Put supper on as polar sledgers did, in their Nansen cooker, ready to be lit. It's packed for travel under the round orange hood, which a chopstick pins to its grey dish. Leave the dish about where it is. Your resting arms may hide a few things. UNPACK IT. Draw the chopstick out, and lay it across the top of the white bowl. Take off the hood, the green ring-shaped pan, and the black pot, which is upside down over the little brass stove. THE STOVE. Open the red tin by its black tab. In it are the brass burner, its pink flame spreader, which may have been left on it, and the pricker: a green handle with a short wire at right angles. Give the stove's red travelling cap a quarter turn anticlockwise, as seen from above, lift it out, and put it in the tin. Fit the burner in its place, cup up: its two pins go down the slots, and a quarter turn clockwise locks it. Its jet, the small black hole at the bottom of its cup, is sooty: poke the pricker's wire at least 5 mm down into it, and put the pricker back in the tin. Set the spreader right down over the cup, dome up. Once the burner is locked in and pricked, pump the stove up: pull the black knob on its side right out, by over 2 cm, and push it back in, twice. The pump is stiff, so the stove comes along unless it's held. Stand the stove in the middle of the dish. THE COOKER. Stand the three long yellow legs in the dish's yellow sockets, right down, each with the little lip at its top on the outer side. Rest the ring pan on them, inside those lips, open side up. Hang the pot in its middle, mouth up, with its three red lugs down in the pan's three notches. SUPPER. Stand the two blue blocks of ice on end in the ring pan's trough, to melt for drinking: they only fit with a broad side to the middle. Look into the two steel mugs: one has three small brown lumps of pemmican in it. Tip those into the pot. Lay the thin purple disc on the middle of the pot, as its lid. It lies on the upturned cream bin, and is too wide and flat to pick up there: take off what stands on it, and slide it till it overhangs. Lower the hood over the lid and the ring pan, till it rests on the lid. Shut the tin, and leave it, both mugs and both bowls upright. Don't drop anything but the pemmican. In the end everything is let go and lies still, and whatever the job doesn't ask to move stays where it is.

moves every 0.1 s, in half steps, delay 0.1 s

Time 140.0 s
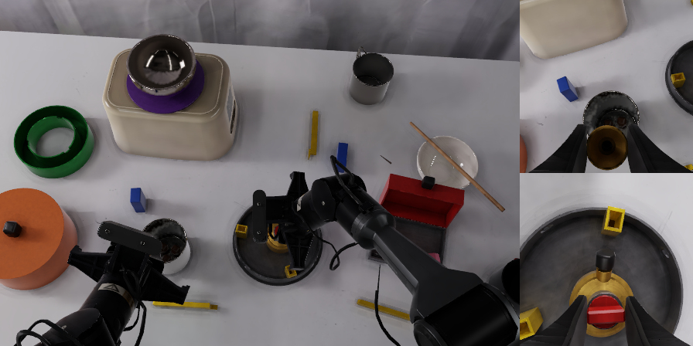C564 R507730334467594509501491600026 L457693314510569572594518470027

R502474504
R502454504
R502436504
R502444504
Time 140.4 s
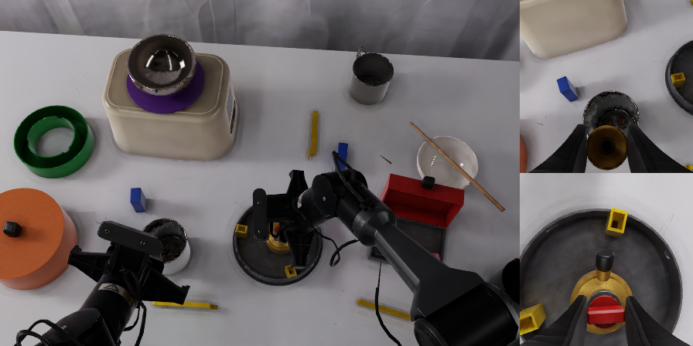C564 R507727334467594506500493600026 L457693314510569572594518470027

R502458504
R503474508504502504500
R501480512506502504500
R501478512506502504500
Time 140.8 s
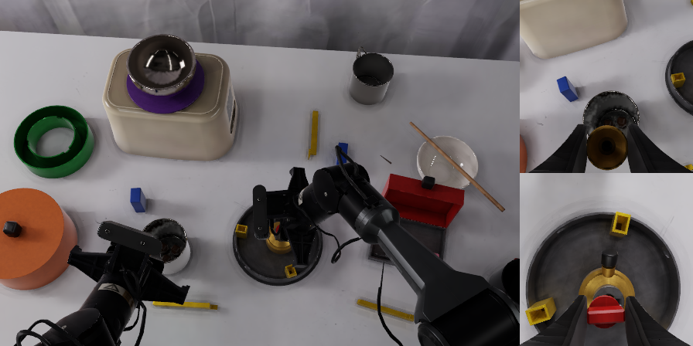C564 R507724333467594505499495600026 L457693314510569572594518470027

R501480514506502504500
R501480512506502504500
R501480512506502504500
R501482512506502504500
R499482512506502506500
R499480512506504506500
R499482512506502506500
R501482510506502504500
R501482510506502504500
R501482510504504504500
R501482510506502504500
R501482510506502506500
